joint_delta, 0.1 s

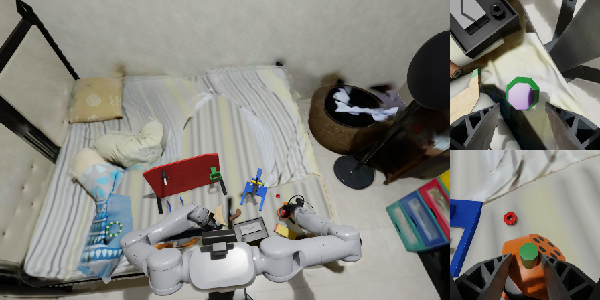R joints -51 -7 -5 -91 108 -5 -7, 349 -446 129, 58 0 -81, -24 -96 -17, 27. L joints 54 -46 -15 -106 16 25 -65, 243 54 140, -15 -28 -95, -87 49 -1, 44. Camera -106 -20 1524, 55 -4 -84, -10 -99 -2

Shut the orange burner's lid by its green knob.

R541497525530517653501501 L500500500500500500500501
